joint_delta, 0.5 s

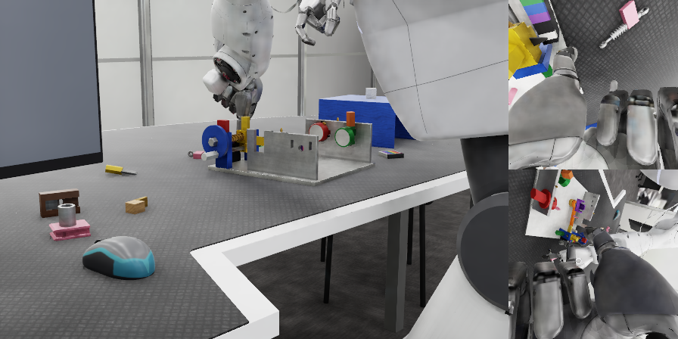R joints 129 -48 -49 78 -48 40 15, 460 -213 266, -51 41 -75, -86 -15 49, 30, tips -52 -77 196, -49 -115 196, -28 -79 94, -8 -80 88, 11 -86 81. L joints 94 -1 -43 52 -105 -6 -6, 573 -47 54, 34 16 -93, 68 -72 12, 77, tips -60 56 193, -61 148 193, -26 85 90, -5 87 85, 13 92 75. Camera -397 926 251, 67 -72 -20, -73 -68 0

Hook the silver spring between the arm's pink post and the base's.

R513511475500510491511501t500500500i500500500m500500500 L471496534479461508509502t500500500i500500500
